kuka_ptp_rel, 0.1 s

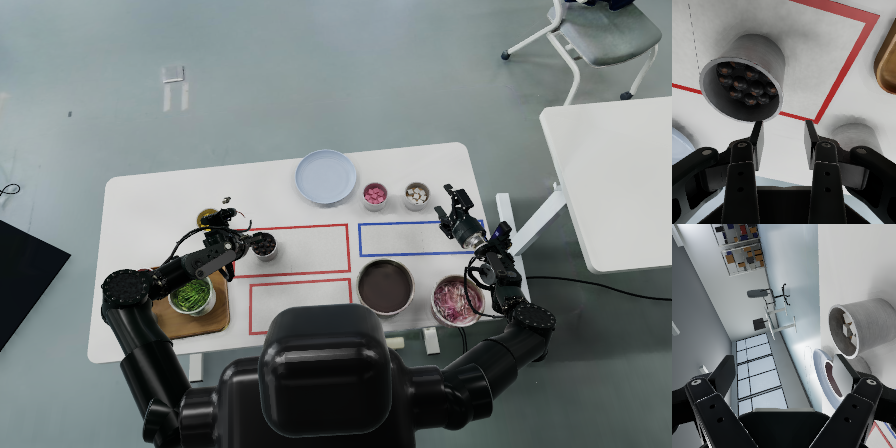R joints 34 -40 21 46 -3 30 27, 537 -364 157, 92 34 -19, -26 15 -95, 88. L joints -77 27 10 -76 29 -8 41, 463 197 102, 43 -4 -90, -19 97 -14, 37. Camera -36 -47 1313, 40 -1 -91, -7 -100 -2

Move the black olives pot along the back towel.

L: PTP_REL {A1 -2.11, A2 -0.78, A3 3.88, A4 -0.02, A5 -2.61, A6 1.47, A7 -1.53}
L: GRIP(36.4)
